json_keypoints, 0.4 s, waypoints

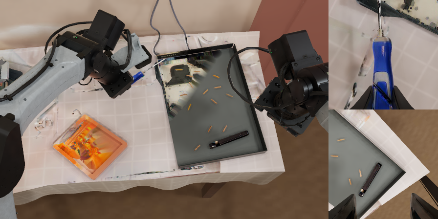R 270 -254 180, 20 -6 -98, -62 -78 -8, 55. L 395 78 75, 18 -30 -94, -82 -58 3, 19. Camera 4 -4 859, 38 -2 -93, -1 -100 2
{"right": {"points": [246.5, -247.5, 297.5, 293.7, -224.9, 183.2, 247.2, -283.5, 177.0]}, "left": {"points": [373.1, 114.6, 186.9, 378.7, 66.8, 75.3, 410.5, 89.4, 74.0]}}

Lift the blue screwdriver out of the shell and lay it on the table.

{"right": {"points": [258.2, -210.0, 246.2, 291.1, -199.9, 127.5, 241.1, -231.5, 125.7]}, "left": {"points": [394.8, 210.3, 188.9, 417.7, 167.5, 78.7, 432.6, 180.8, 78.4]}}
